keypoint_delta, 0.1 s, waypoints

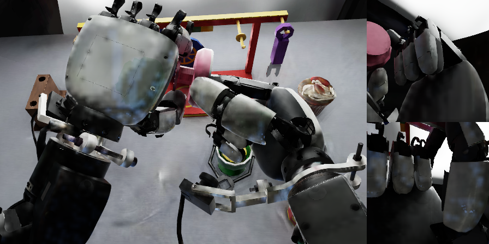R 9 266 236, -51 -59 62, -24 -60 -77, 2, tips 44 86 64, 45 58 69, 27 74 5, 40 74 -9, 51 73 -27. L -18 283 266, 80 49 34, 21 -77 61, 40, tips 35 -105 71, 35 -39 73, 12 -75 5, 24 -76 -10, 38 -78 -26. Camera 491, -4 82 56, 100 5 0

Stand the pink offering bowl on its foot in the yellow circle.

R500500500499497496501503503t500501500i500499500 L501499500505484512494518487t499494501i500505501
